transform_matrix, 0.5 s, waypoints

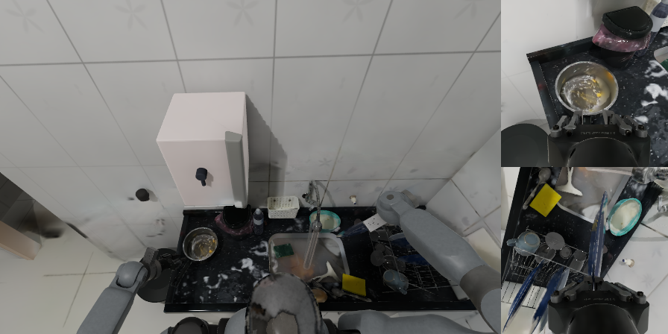R 402 -445 408, 33 -28 -90, 88 44 18, 4. L 353 404 176, 53 -33 -78, -42 -90 9, 35. Camera -67 41 1305, 65 3 -76, 1 -100 -3
right matrix: -0.350 0.878 0.326 0.402 0.853 0.443 -0.278 -0.445 -0.388 0.181 -0.904 0.408; gripper: 0.004
left matrix: 0.735 -0.425 0.529 0.353 -0.287 -0.901 -0.326 0.404 0.615 0.088 -0.784 0.176; gripper: 0.035

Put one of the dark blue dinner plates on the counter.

right matrix: -0.715 0.465 0.522 0.307 0.596 0.796 0.106 -0.410 -0.366 0.387 -0.846 0.308; gripper: 0.000
left matrix: 0.734 -0.425 0.529 0.353 -0.287 -0.901 -0.326 0.404 0.615 0.088 -0.783 0.176; gripper: 0.036
